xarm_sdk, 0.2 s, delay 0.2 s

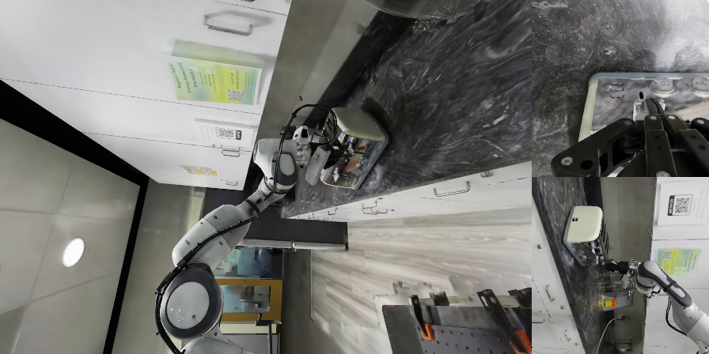R 665 12 147, 14 5 -99, -29 96 1, 0. Camera 199 -518 534, 53 84 -14, 1 -17 -99
arm.set_servo_cartesian([664.8, 11.9, 146.8, 179.3, 8.8, -163.5])
arm.set_gripper_position(1)

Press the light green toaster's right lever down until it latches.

arm.set_servo_cartesian([658.2, 9.4, 100.6, 179.9, 9.7, -163.6])
arm.set_gripper_position(0)
